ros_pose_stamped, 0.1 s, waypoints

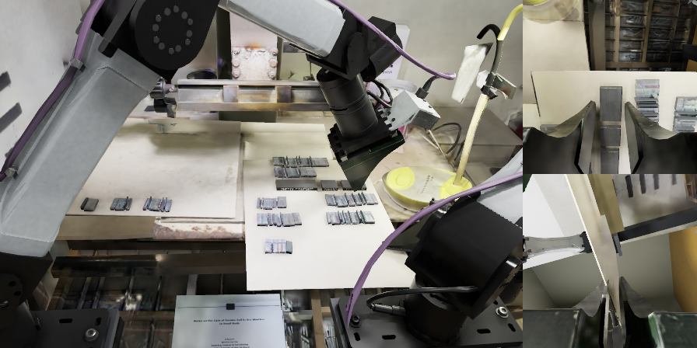R 124 -235 5, 33 94 -12, -27 -3 -96, 10. L 265 -219 26, -1 -49 -87, -100 3 0, 31. Camera -246 2 416, 80 -10 -60, -9 -100 4
right_pose: {position: {x: 0.1241, y: -0.2345, z: 0.0050}, orientation: {x: -0.717, y: 0.216, z: -0.028, w: 0.662}}
right_gripper: {position: 0.0102}
left_pose: {position: {x: 0.2647, y: -0.2192, z: 0.0256}, orientation: {x: 0.673, y: -0.694, z: 0.179, w: 0.183}}
left_gripper: {position: 0.0311}

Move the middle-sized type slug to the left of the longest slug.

right_pose: {position: {x: 0.1261, y: -0.2347, z: 0.0049}, orientation: {x: -0.718, y: 0.216, z: -0.030, w: 0.661}}
right_gripper: {position: 0.0000}
left_pose: {position: {x: 0.2650, y: -0.2186, z: 0.0254}, orientation: {x: 0.673, y: -0.694, z: 0.177, w: 0.184}}
left_gripper: {position: 0.0299}
